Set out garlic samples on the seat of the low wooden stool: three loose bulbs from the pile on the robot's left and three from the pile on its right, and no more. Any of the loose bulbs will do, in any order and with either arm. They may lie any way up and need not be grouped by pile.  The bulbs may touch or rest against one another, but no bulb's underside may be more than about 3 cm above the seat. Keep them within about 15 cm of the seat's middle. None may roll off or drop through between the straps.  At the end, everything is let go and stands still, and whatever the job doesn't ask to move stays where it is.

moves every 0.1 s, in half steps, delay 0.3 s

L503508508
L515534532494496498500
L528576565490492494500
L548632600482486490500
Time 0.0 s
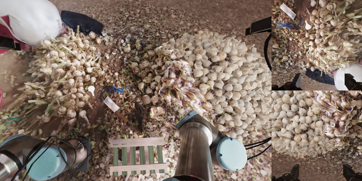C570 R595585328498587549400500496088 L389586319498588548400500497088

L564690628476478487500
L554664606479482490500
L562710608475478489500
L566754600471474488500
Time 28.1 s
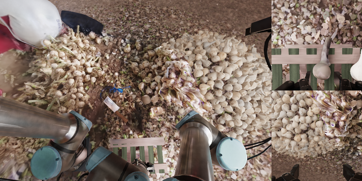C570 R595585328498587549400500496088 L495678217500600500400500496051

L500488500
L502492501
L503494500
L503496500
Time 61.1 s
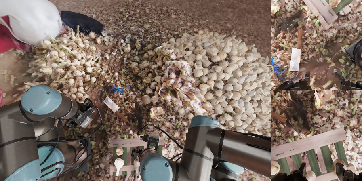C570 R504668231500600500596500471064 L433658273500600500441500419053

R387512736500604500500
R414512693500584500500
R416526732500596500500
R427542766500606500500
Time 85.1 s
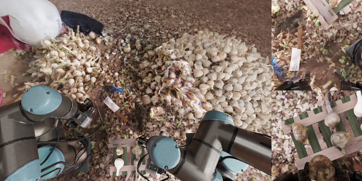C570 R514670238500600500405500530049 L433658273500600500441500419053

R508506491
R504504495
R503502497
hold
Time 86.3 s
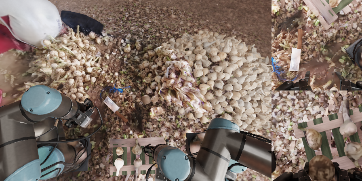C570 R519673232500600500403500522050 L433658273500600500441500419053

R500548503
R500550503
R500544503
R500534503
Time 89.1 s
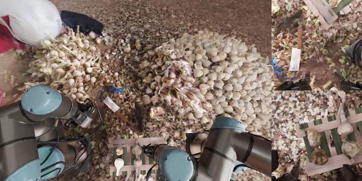C570 R519666232500600500403500522087 L433658273500600500441500419053

R500480500
R499488502
R499494502
R499496502
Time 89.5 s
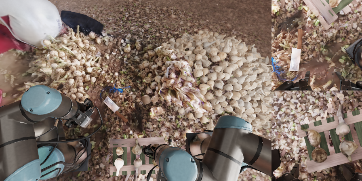C570 R519661232500600500403500522087 L433658273500600500441500419053

R499496502
hold
hold
hold
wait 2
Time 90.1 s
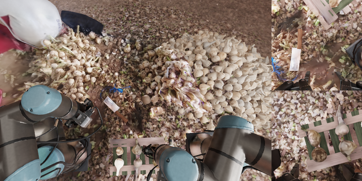C570 R519660232500600500403500522087 L433658273500600500441500419053

hold
hold
hold
hold
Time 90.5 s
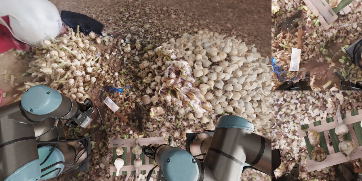C570 R519660232500600500403500522087 L433658273500600500441500419053

hold
hold
hold
hold
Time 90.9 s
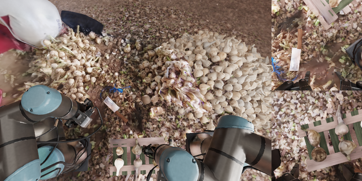C570 R519660232500600500403500522087 L433658273500600500441500419053

hold
hold
hold
hold
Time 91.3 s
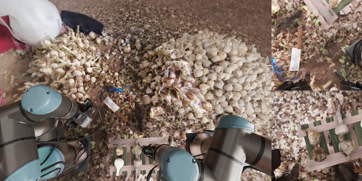C570 R519660232500600500403500522087 L433658273500600500441500419053

done
